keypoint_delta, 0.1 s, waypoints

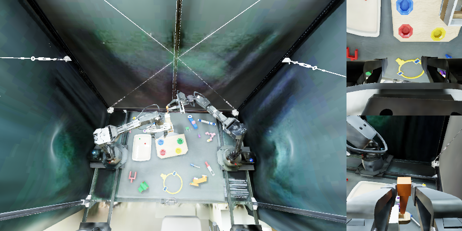R -14 920 514, -95 27 -17, -18 0 98, 17. L -70 966 302, 4 97 -25, 98 1 20, 53. Camera 1240, 2 90 44, 100 -2 0

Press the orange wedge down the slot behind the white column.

R500506500496498516502498482 L500500501504500500495500499
